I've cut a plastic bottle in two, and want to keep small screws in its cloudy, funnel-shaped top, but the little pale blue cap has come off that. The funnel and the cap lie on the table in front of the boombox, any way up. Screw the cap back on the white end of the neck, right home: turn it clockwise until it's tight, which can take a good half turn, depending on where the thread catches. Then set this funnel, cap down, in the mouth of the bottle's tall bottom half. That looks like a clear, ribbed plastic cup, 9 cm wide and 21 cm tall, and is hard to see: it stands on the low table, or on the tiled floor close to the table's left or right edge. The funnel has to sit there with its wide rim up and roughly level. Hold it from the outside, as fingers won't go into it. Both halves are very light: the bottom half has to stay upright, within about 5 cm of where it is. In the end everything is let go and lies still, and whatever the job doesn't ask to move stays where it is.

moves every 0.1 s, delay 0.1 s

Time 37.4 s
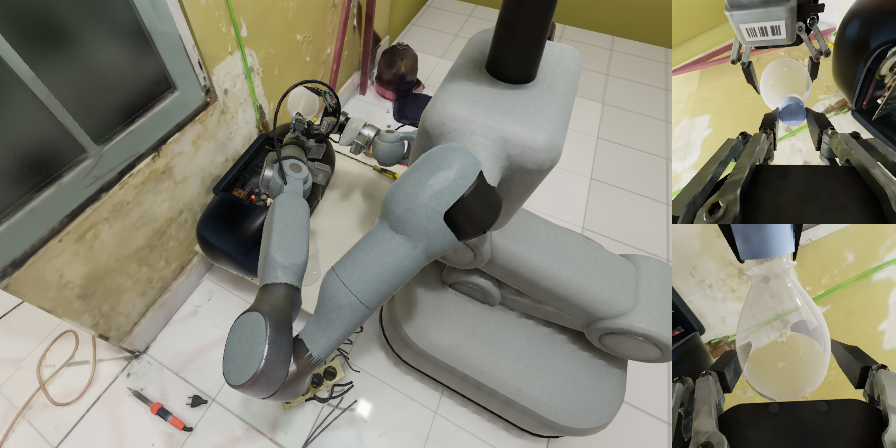C557 R471649458414479547534408521089e626665424 L472647434498521598463591480031e476623270

R502501505 L500500500
R502502506 L500500500
R502502506
R502502506
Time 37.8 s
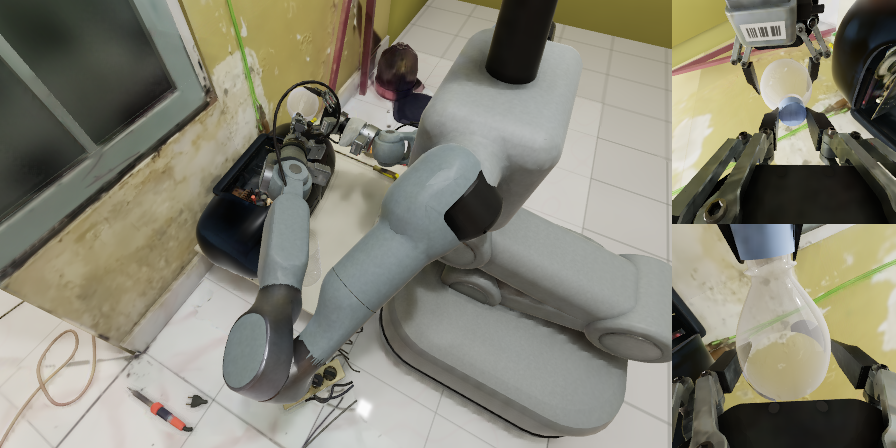C557 R471649457414479546534408521089e626665424 L472646434498521598463591480031e476623269

R502502506
R502502506500501499514
R502502506500501499513
R502501506500501500511
R501501502 L498500500
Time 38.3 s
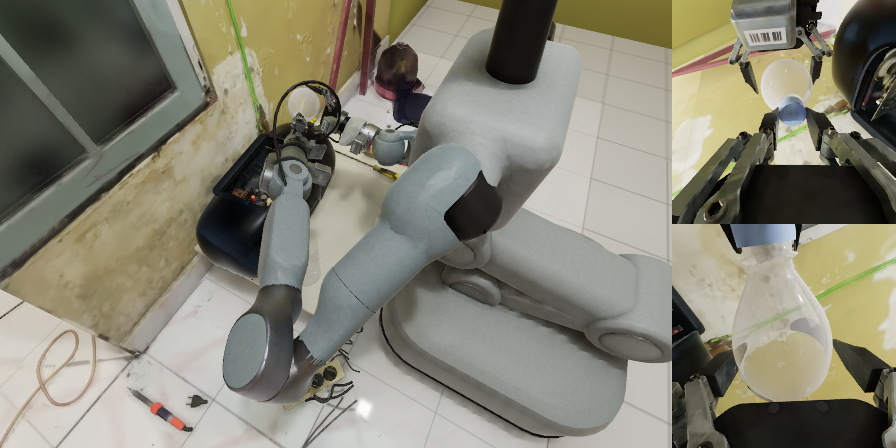C557 R472649459414479547533408521100e626665424 L472646433498521598463591480031e476623269

hold
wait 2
R499502502502495501500
R497503504503490502500
R498504508504491501500
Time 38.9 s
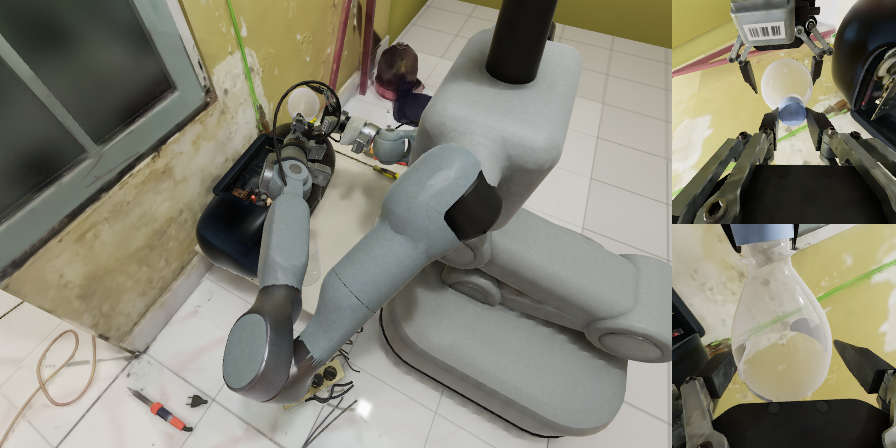C557 R471650459412478542534408522101e627664427 L472646433498521598463591480031e476623269

R498502504505490502500
R498501499505487504500
R499502499506486504500
R500501500506486503500
